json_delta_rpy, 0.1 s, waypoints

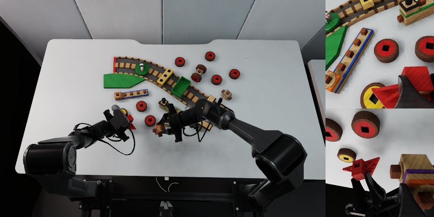R 238 47 137, -7 64 -76, -96 -25 -12, 31. L 287 196 84, 58 -47 -67, -76 -62 -22, 26. Camera -5 37 954, 37 1 -93, 2 -100 0

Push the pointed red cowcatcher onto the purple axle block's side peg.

{"right": {"position": {"x": -3.2, "y": -1.4, "z": 1.1}, "rotation": {"roll": -0.5, "pitch": -0.2, "yaw": 0.5}, "grip": 0.16}, "left": {"position": {"x": 29.1, "y": 47.8, "z": 33.8}, "rotation": {"roll": 17.7, "pitch": -9.7, "yaw": 8.7}, "grip": 0.09}}
